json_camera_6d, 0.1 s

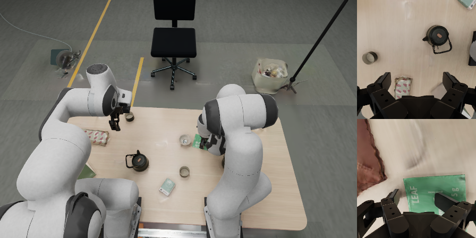R 168 123 1252, 12 39 92, -38 87 -32, 62. L -278 10 954, -1 55 84, 0 84 -55, 85. Camera 1121, 1 -55 -84
{"right": {"position": [0.168, 0.123, 1.252], "rotation": [0.917, 0.312, -0.249, -0.382, 0.868, -0.317], "gripper": 0.062}, "left": {"position": [-0.278, 0.010, 0.954], "rotation": [1.000, 0.007, 0.012, 0.001, 0.835, -0.550], "gripper": 0.085}}

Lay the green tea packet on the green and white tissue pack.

{"right": {"position": [0.147, 0.084, 1.277], "rotation": [0.948, 0.269, -0.170, -0.311, 0.893, -0.325], "gripper": 0.062}, "left": {"position": [-0.278, 0.010, 0.954], "rotation": [1.000, 0.007, 0.012, 0.001, 0.835, -0.550], "gripper": 0.085}}
